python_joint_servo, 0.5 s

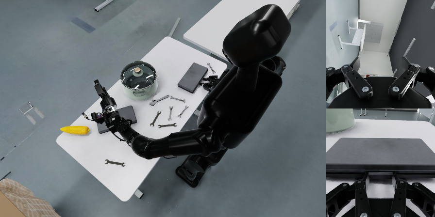R joints -10 -39 34 80 -128 -37 -15, 314 -319 17, 90 15 -40, 17 -99 1, 48. L joints -49 21 -34 -37 17 -22 -28, 633 261 287, 92 -36 12, -5 18 98, 87. Camera -53 507 1113, 34 -37 -86, -75 -66 -1
right.servo_j([-0.169, -0.687, 0.585, 1.399, -2.242, -0.646, -0.266])
right.gripper.move(0.048)
left.servo_j([-0.857, 0.374, -0.586, -0.638, 0.301, -0.386, -0.485])
left.gripper.move(0.087)

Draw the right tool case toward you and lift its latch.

right.servo_j([-0.293, -0.730, 0.617, 1.483, -2.319, -0.640, -0.259])
right.gripper.move(0.004)
